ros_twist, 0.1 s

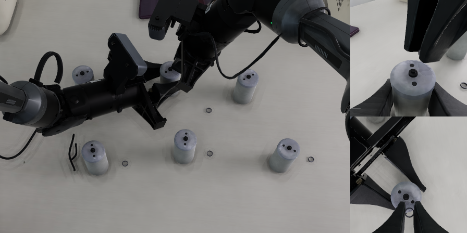R 418 -38 91, 14 39 -91, 95 -33 0, 11. L 419 -21 38, 48 -81 -33, -86 -51 1, 35. Camera -2 -6 701, 46 -3 -89, -1 -100 3

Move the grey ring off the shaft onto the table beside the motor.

right_twist: {linear: {x: -0.004, y: -0.026, z: -0.002}, angular: {x: 0.00, y: 0.00, z: 0.00}}
right_gripper: {position: 0.010}
left_twist: {linear: {x: 0.000, y: 0.000, z: 0.000}, angular: {x: 0.00, y: 0.00, z: 0.00}}
left_gripper: {position: 0.026}
